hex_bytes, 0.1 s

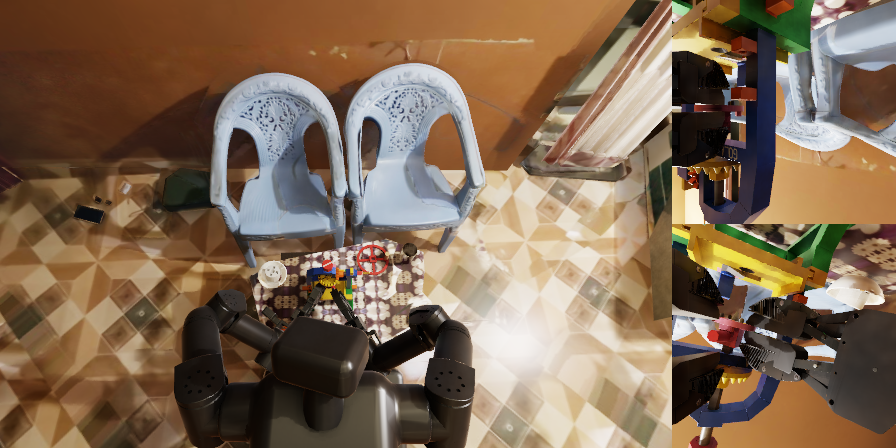R -13 1245 322, -50 0 87, -22 -97 -12, 34. L -63 1260 346, 53 2 85, 1 -100 1, 7. Camera 1405, -1 90 43, 100 1 0

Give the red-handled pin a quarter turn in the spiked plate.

8027FE807800800800A57800800800800800800FFF
